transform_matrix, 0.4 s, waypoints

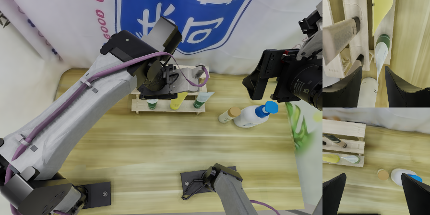R 244 -306 325, 77 0 -63, 1 -100 1, 87. L 299 -50 180, 11 -34 -93, -98 10 -15, 36. Camera 85 -20 663, 31 -9 -95, -11 -99 6
right matrix: 0.634 0.009 0.774 0.244 0.013 -1.000 0.000 -0.306 0.773 0.010 -0.634 0.325; gripper: 0.087
left matrix: -0.145 -0.983 0.108 0.299 -0.934 0.100 -0.343 -0.050 0.326 -0.151 -0.933 0.180; gripper: 0.036

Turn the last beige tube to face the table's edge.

right matrix: 0.639 0.005 0.769 0.244 0.011 -1.000 -0.002 -0.305 0.769 0.010 -0.639 0.325
left matrix: -0.215 -0.934 0.287 0.329 -0.929 0.105 -0.355 -0.020 0.302 -0.343 -0.890 0.241; gripper: 0.048
